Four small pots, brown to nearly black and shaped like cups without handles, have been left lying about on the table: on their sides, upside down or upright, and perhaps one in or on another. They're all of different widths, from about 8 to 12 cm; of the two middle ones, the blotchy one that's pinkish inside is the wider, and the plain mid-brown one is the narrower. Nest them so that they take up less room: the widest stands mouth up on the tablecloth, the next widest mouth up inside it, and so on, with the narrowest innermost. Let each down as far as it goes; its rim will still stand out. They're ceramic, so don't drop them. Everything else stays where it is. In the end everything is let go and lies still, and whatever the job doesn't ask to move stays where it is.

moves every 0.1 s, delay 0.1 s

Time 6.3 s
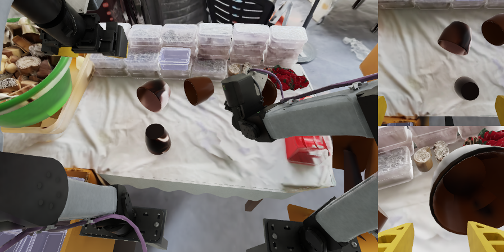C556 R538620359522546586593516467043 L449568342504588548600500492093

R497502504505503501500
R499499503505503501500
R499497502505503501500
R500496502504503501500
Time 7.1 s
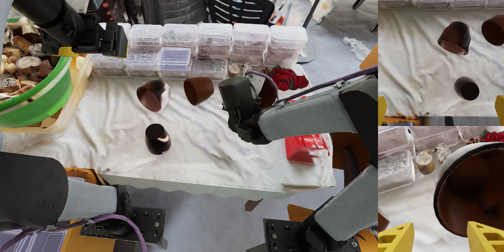C556 R537620360524543587592518466043 L449568342504588548600500492093

hold
hold
hold
hold
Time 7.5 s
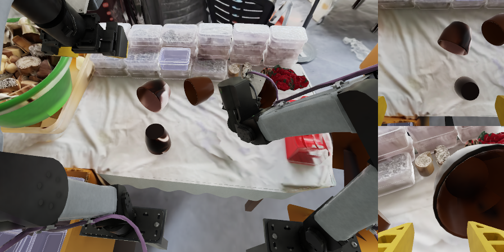C556 R538620360525542587592519465043 L449568342504588548600500492093

R497499511501499500500
R494498522502498500500
R497501531
R500500536503498501500
R506500530502499501500
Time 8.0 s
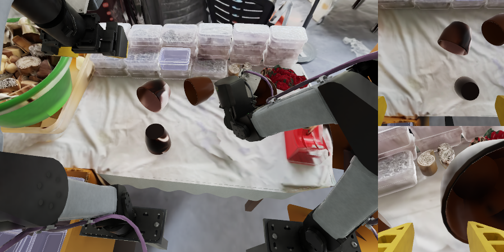C556 R536623364524542587592519465043 L449568342504588548600500492093

R506501523501499500500
R501498515501498500460
R499496511501497500460
R499494508501498500479
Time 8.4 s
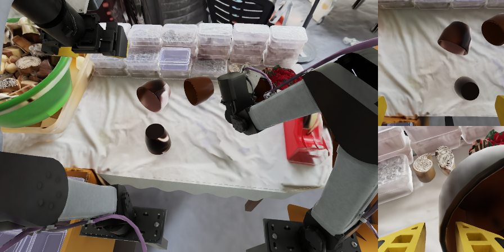C556 R538625370526542587592519464008 L449568342504588548600500492093

R499494507501498500493
R499494507501498500493
R499494507501498500492
R499487506
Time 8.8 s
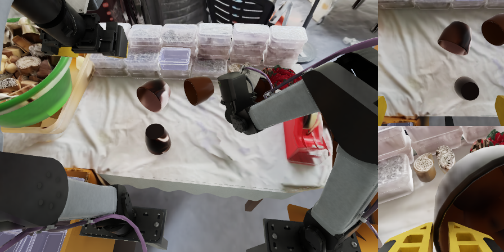C556 R538625370525542587592518465008 L449568342504588548600500492093

R500480504500499500492
R499474499497500500492
R498467494495501501492
R495465488492501503492
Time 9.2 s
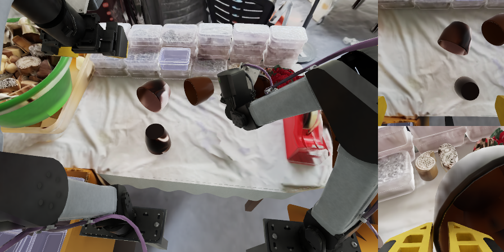C556 R537624371524546586593516466008 L449568342504588548600500492093

R492467483488502505492
R491478477483502505492 L499507505504502499493
R488488471478501505492 L498514509508505497493
R488496466475501504492 L499523515514509495482
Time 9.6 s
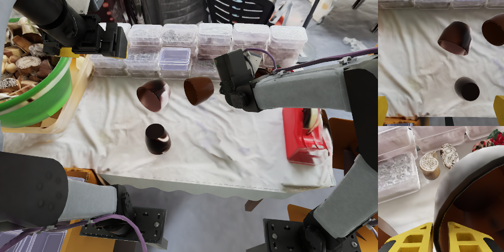C556 R535616369523557579592515463008 L449570343504588547600500491089

R489498463473502504492 L499522522520512493485
R490498463473502504492 L501521529526515492478
R490500463473502503492 L502519534529517492485
R495505469479502501492 L503507530526515495492
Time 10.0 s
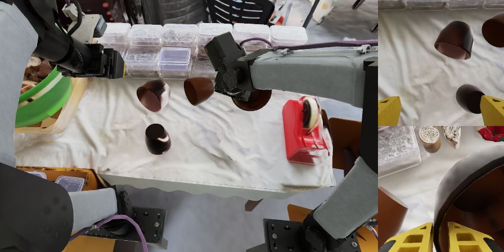C556 R530614363518575564591512460009 L447584345514583555599493485063

R496510468478501500492 L504505530526515495486
R497511467478501500492 L504506530528515495486
R496505472480501500492 L503510525525513495492
R494502474481501500492 L503514523523513496500
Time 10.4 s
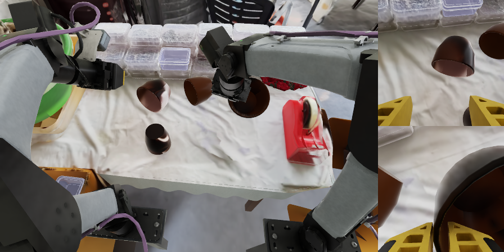C556 R528616357516586548591507458009 L446594351525571566596490474046

R494503473481501500492 L503512525525513496500
R494504471480501500492 L501518525524513496500
R495506469480501500492 L501525523522513496500
R496505468479501500492 L501524522522512497500
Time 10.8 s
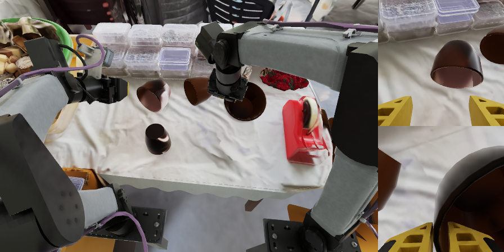C556 R524616354513593534590503457009 L446605356535559573593489464046

R496505468479501500492 L501522522523512497500
R498503472483501499492 L501508518520510499500
R499503472484501498492 L500507516519509499500
R499503472484501498492 L500506515519508500500
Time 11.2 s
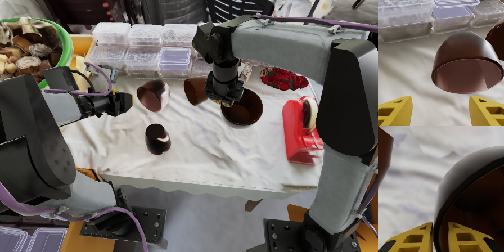C556 R522618350509598520590500457009 L446618360543549576589488457046

R498503474484501498492 L500514512516508499500
R499503474485501498492 L501516508513507499500
R501501476487501497492 L501504507513506500500
R503500476488501497492 L501499507513506500500
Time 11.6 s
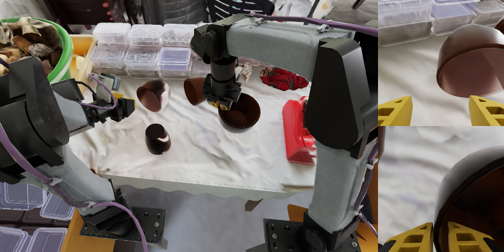C556 R520620347507599509590497457008 L445626364547541578587491452046

R503499478489501497492 L501499505511505500500
R503499478490500497493 L501502503508505499500
R503500479490500497493 L502504501507504499500
R504500480490500496493 L502503501506504499500
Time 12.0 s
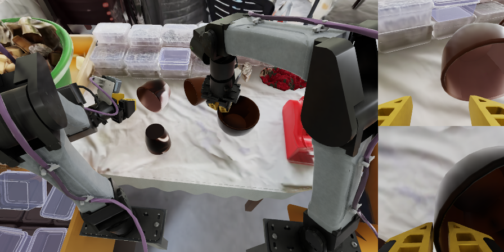C556 R519620346506600505590496458008 L445628366549536579586495449046

R503499480491500496493 L502504500506504499500
R504499480491500496493 L502504500505503499500
R504499480491500496492 L502504499505503499500
R505498481492500496493 L502501498504503498500
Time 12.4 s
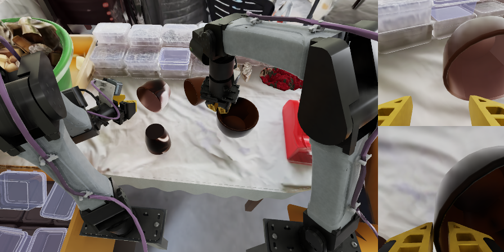C556 R518620345506600502591496458008 L445630366550534580585497448046

R505498482492500496493 L502499498503503498500
R506498482493500496493 L502497498502502498500
R506498482493500496492 L502498498502502498500
R506498484494500496493 L503498497501502498500
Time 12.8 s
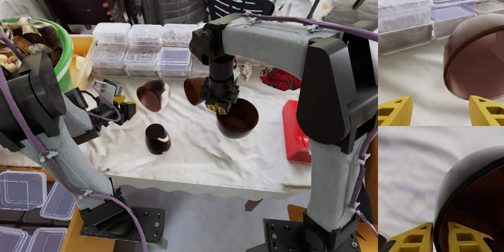C556 R518621344506600500591494458008 L445630366550533580585498447046

R505498487495501497493 L503499497501502498500
R504498491497501497493 L502500497
R503498495 L501500498
R502499498
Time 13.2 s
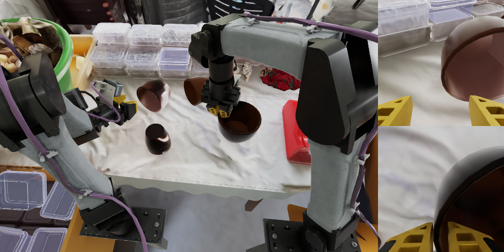C556 R519620341509600495590490458008 L445630366552531580584497446046

hold
hold
hold
hold
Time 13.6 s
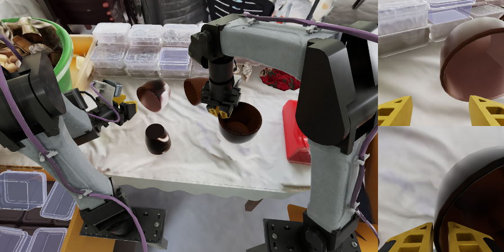C556 R519620340509599495590489458008 L445630366552531579584497446046

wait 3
R500507502498500502493 L503500510501499500500
R500516503495499505493 L506499520501497500500
R500524503495499505493 L511501528502497501500
R500532501495499504493 L513499533503498502500
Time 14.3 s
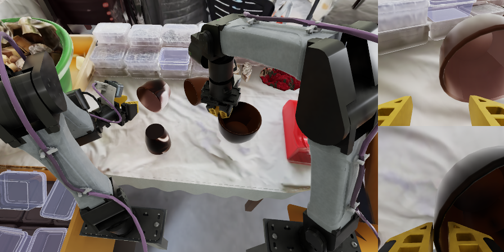C556 R519621341508600495590491458008 L447632367553531579584494446046

R502531498495500502493 L509497531504498503500
R501524497496500501493 L505497525503498502500
R500516499497500501521 L501495517503498502460
R500511500497500502521 L498495513503498502460
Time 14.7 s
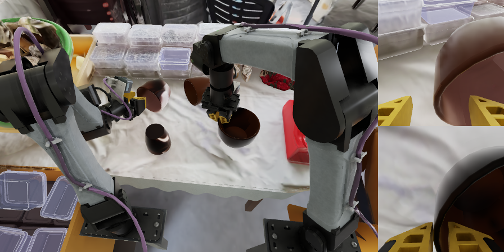C556 R519627340507599493590490458012 L452634373554531578583494445026

R501510499497499501517 L497494511503498503474
R501510499497499501500 L497494510503498503492
R501510499497500501500 L497494510503498503492
R501510499497500501500 L497494510503498503492
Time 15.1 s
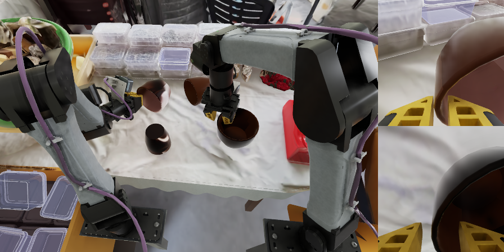C556 R519627340507599493590490459028 L452634374554531578583494445008

R500502499 L498487508502498502492
R499492500 L499479505
R498477501 L504469499499499501492
R498465503501500501500 L508458494497498501492
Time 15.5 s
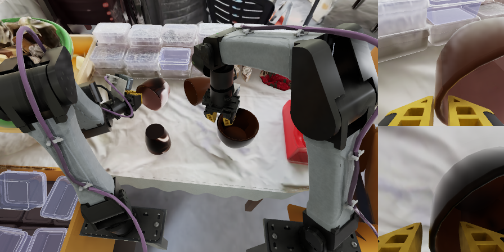C556 R520628340507599490590490459028 L451633375551533579585494447008

R504456503503499501500 L517451489493496501492
R511452501503498501500 L523453483488494500492
R520449500504497502500 L526465478483492499492
R525444501507496503500 L523476477480490498492
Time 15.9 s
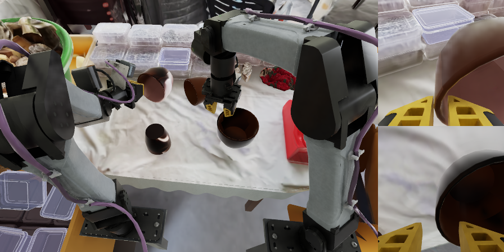C556 R520619343506599492591491459028 L457619372548539579587494450008

R525445500508496504500 L517484480481489498492
R526446499510495504500 L515485481481488498492
R528449499510494503500 L515482482483488499492
R529452498511493503500 L516478483485488499492
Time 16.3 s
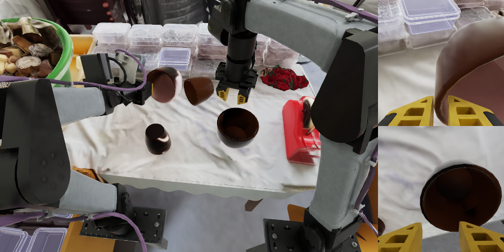C556 R529606344502600498592497461028 L466615365541556572591484461008

R532453498512493502500 L517476483486488499492
R534454497514492502500 L516477483486487499492
R534456495514492501500 L515478483487487499492
R537461491514491500500 L516479482487487499492
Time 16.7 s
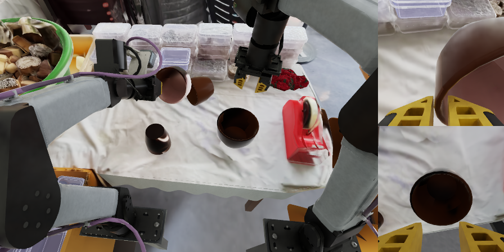C556 R539594344498600508594504466028 L474611360534569564594480471008

R538465489514491499500 L516478482487487499492
R537469488514491498500 L516478483488487499492
R537470488516491497500 L516478483488486499492
R536471487518490495500 L516480483487486499492
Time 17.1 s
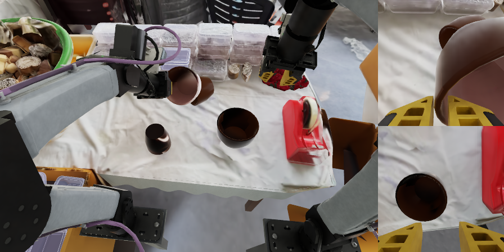C556 R550588340498599516595507471028 L480608355529577556596478481008

R535473487518491495500 L515484483487486499492
R535474486519491493500 L516487483485486499492
R536476485520491492500 L517490481484485499492
R530479487518491492500 L515491483485486499492
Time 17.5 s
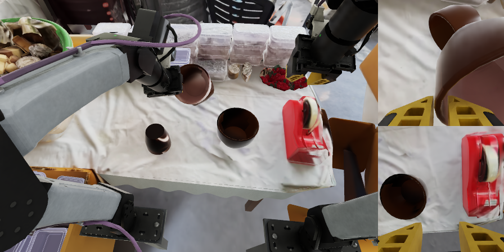C556 R562582334500596528597506478028 L487604350523585547597477493008

R527479488518492491500 L519490481484485499492
R525480490517492491500 L521490478482484500492
R517485494514494493500 L526490476479483501492
R509486500511495495500 L528491473478483500492
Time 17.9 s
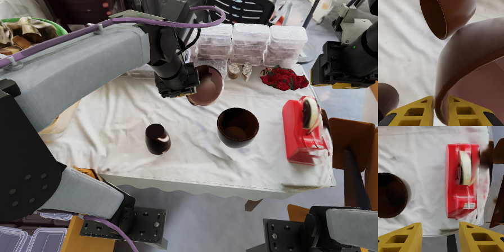C556 R572579326505592540599502484028 L498602344519593531597477509008

R501488506509496497500 L525494472477482501492
R500490507507497498500 L523495470476482501492
R500491506506498499500 L524497469475482501492
R500491505506499499500 L523497469475483501492
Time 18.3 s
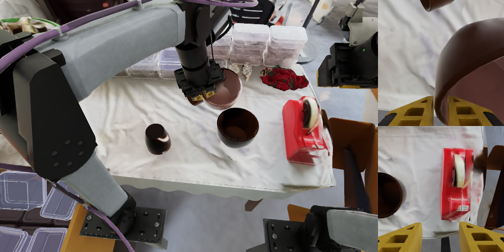C556 R572578327505591542599500487028 L508601340514598516595482525008

R500491504506500500500 L515497473480486501492
R500492503505500500500 L511497475482488501492
R500494501503500500500 L508496477484490501492
R499498500 L509495479486491501492
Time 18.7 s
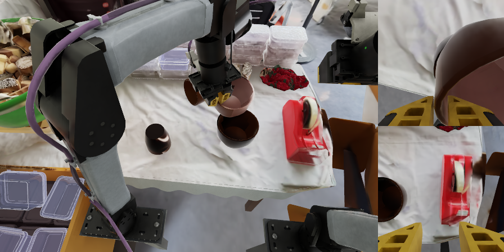C556 R572576328506589546599500488028 L516602335513599500591488539008

L509496481487493501492
L505495482489495501492
L502495484490495501492
L501495485491496501492
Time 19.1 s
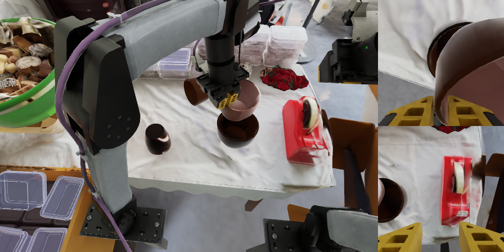C556 R572576328506588547599500488028 L520602333514599493589491545008

L503495485491496501492
L504496485491496501492
L504496485491496501492
L501495486492497501492
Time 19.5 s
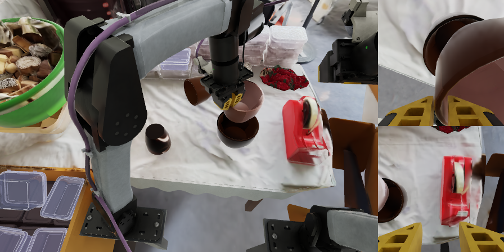C556 R572576328506588547599500488028 L522603331514598489587493548008

L498495488493498501492
L496494489495499501492
L495494489495499501492
L495494490496499501492
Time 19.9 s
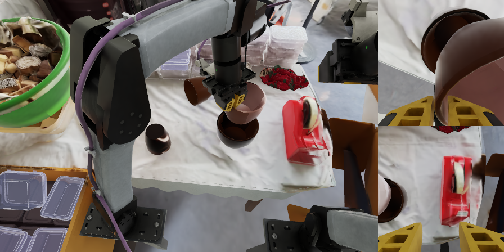C556 R572576328506588547599500488028 L523603331514598486587494550008

L495494490496499501492
L496495492497500501492
L497495494
L498496496
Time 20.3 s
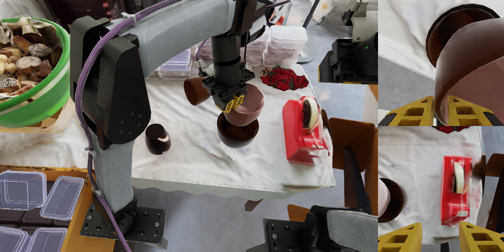C556 R572576328506588547599500488028 L523602329513598483586497551008

L499497498
L499498499
L500498500
L500498500
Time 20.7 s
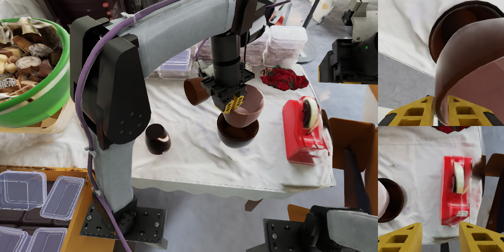C556 R572576328506588547599500488028 L522602328513598482586498550008

L500498500
L500498500
hold
hold
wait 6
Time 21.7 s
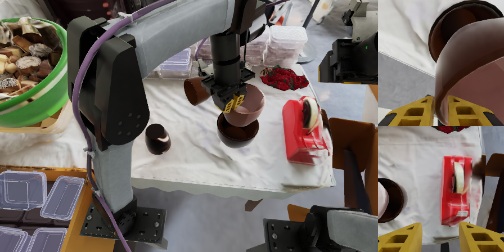C556 R572576328506588547599500488028 L522601328514598483586497550008

hold
L501506499500500497492
L503511498500500494492
L503522498500500495492
L504529501500500496492
L505536503
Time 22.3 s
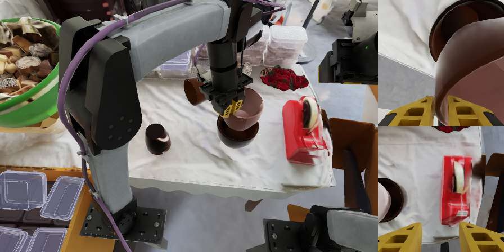C556 R572576328506588547599500488028 L522605326516597483586495550008

L504538504
L504533504500500498492
L504526503
L504518503500500498492
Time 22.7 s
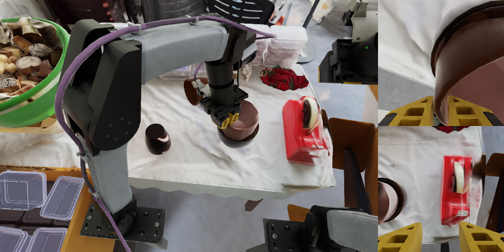C556 R572576328506588547599500488028 L522616326516597482586495550008

L502515501498500499493
L501510501498500500523
L500509499498500501523
L499509499498500501518
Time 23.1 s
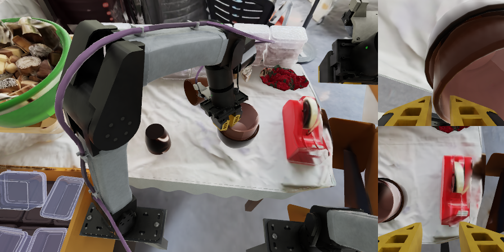C556 R572576328506588547599500488028 L523618327518597483586492550020

L497509498497500502500
L496509498497500503500
L495509497497500503500
L496502498497500503500
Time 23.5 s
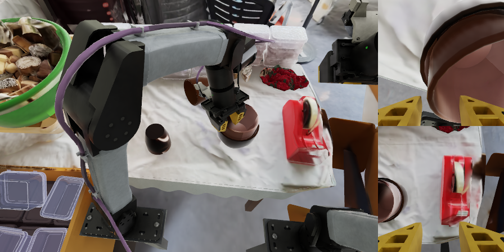C556 R572576328506588547599500488028 L524618327519597484586491550029

L496494498497500503500
L495482499498500503500
L495471502
R494502505500497497500 L487465503502500501500
R487504508499494493500 L476464502503499501500
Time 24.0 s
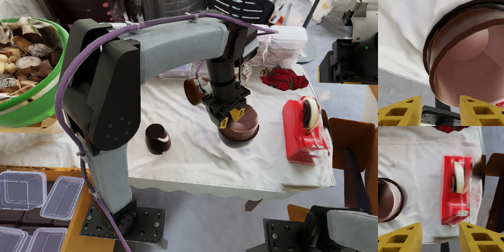C556 R572576328506588547599500488028 L523612327519597483586492550029

R487504509499494493500 L475472500503499502500
R485505512499494490500 L469470501506499501500
R486505515500494488500 L466471502508500500500
R481505518501492486500 L461472503510500500500
